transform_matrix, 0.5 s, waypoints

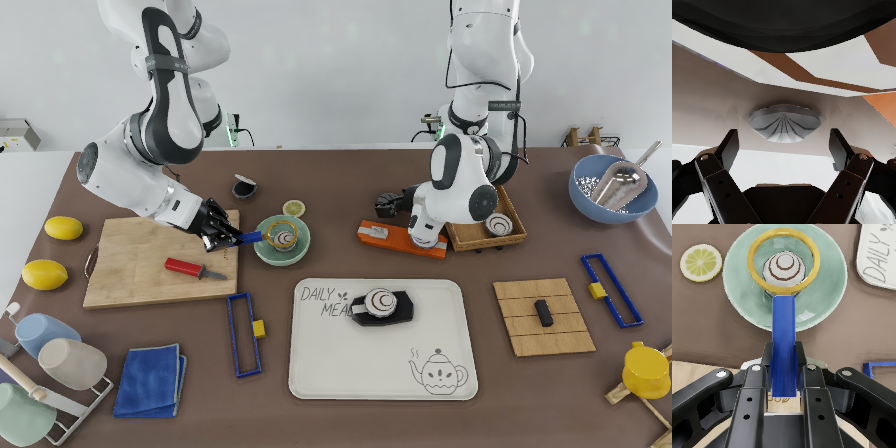R 501 -243 91, -11 56 -82, 98 20 1, 20. L 345 129 19, -61 -37 -71, 52 -86 0, 86. Camera 1044 -44 891, -58 3 -81, 3 100 1
right matrix: -0.167 0.980 -0.110 0.501 0.803 0.200 0.562 -0.243 0.573 0.006 -0.820 0.091; gripper: 0.020
left matrix: 0.604 0.519 -0.605 0.345 0.364 -0.855 -0.369 0.129 -0.709 0.003 -0.705 0.019; gripper: 0.086

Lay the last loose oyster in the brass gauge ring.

right matrix: -0.166 0.980 -0.110 0.501 0.803 0.199 0.562 -0.243 0.572 0.005 -0.820 0.091; gripper: 0.000
left matrix: 0.606 0.518 -0.604 0.345 0.364 -0.855 -0.369 0.129 -0.707 0.004 -0.707 0.016; gripper: 0.085
